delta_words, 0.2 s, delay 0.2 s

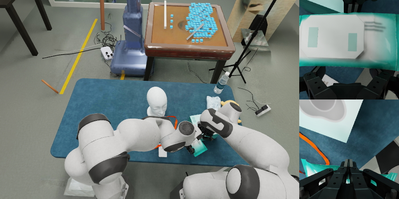R 325 1012 407, -34 94 -10, 50 8 -86, 1. L 231 1020 359, 18 98 11, 52 0 -86, 85. Camera 1169, 1 83 56, 100 -1 0

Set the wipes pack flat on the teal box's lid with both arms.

R right 21 up 3 away 23 tipnear 1 cw 7 close 1 L right 33 away 44 cw 7 tipright 1 close 1
